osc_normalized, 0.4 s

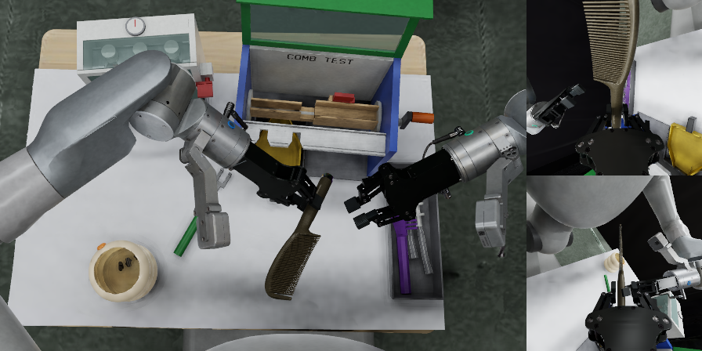R 287 -92 313, -42 87 -26, 55 48 69, 25. L 308 -24 264, -40 -74 -53, -6 60 -80, 18. Camera 176 40 1036, 22 0 -98, 1 -100 0

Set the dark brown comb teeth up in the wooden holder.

[-0.135, 0.229, -0.072, 0.039, -0.019, -0.014, 0.24, 0.000, 0.000, 0.000, 0.000, 0.000, 0.000, 1.00]
